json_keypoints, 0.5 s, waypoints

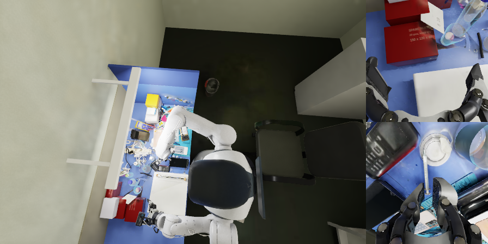R 400 -111 32, 13 16 -98, 78 -62 0, 12. L 456 244 191, 80 -11 -59, -15 -99 -2, 121. Camera 212 -44 1329, 3 -30 -95, -100 -9 -1
{"right": {"points": [384.0, -130.0, 149.6, 386.9, -101.3, 32.0, 412.1, -121.1, 32.1]}, "left": {"points": [360.4, 257.6, 261.8, 445.6, 174.9, 189.5, 466.4, 314.0, 191.6]}}

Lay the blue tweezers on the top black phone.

{"right": {"points": [334.8, -176.1, 180.9, 348.7, -153.5, 62.3, 360.9, -188.9, 62.9]}}
